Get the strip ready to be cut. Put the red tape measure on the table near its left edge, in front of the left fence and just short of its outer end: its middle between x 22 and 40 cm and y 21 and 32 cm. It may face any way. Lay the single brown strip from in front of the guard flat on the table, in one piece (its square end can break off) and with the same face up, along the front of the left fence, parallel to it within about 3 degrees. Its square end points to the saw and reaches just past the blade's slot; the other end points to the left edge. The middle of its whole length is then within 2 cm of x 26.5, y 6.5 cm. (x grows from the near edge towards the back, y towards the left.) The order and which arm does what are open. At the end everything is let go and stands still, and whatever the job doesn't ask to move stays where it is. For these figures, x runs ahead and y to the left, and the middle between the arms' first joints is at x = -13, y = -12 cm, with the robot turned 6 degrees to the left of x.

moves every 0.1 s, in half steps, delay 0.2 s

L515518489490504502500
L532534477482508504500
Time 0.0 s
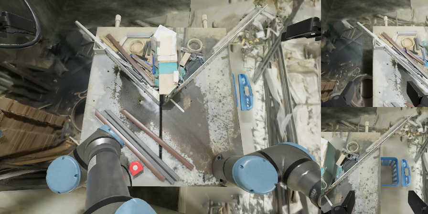C573 R595587327500588547600500500088 L407586332502588548600498499088

L558564459466514508500
L571580449458518510500
L584596439450522511500
L585598434448522512500
L586598427447522513500
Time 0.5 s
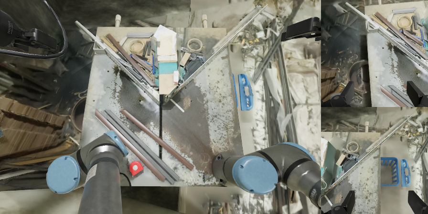C573 R595587327500588547600500500088 L418598325501596528599502489088

L585596425447522513500
L583594420447522513500
L581592416447524513500
L579590411449524514500
L576588410453524512500
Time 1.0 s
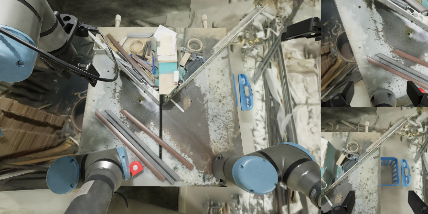C573 R595587327500588547600500500088 L437620308493599487596503471088

L574586406470528511500
L571584403484532507500
L569580399493536505500
L567578398495534504500
L566574392495534504500
